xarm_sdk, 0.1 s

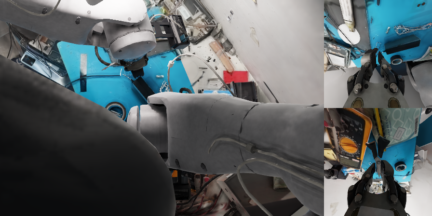R 246 -30 74, 1 0 -100, -53 85 0, 15. L 366 104 56, 0 1 -100, -68 -73 0, 0. Camera 182 -65 934, 14 8 -99, 48 -88 0
right.set_servo_cartesian([246.2, -30.1, 73.7, -180.0, 0.4, -148.3])
right.set_gripper_position(103)
left.set_servo_cartesian([365.9, 104.3, 55.8, -180.0, 0.4, -43.1])
left.set_gripper_position(0)

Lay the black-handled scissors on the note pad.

right.set_servo_cartesian([192.1, -32.6, 73.7, -179.9, 0.3, -139.1])
right.set_gripper_position(0)
left.set_servo_cartesian([365.8, 104.3, 55.7, -180.0, 0.4, -43.1])
